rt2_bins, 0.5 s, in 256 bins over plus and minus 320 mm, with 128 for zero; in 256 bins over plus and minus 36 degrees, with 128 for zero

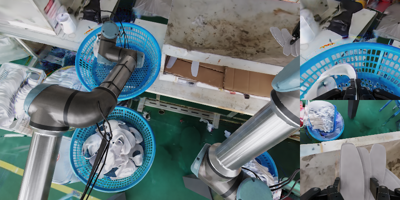R 501 -748 81, -3 7 -100, 59 81 4, 58. L 944 62 -158, 58 10 -81, 6 -100 -7, 5. Camera 146 -13 779, 34 -7 -94, -23 -97 -1

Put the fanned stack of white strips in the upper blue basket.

0 128 129 128 128 128 128 118 127 128 128 128 128 128 255
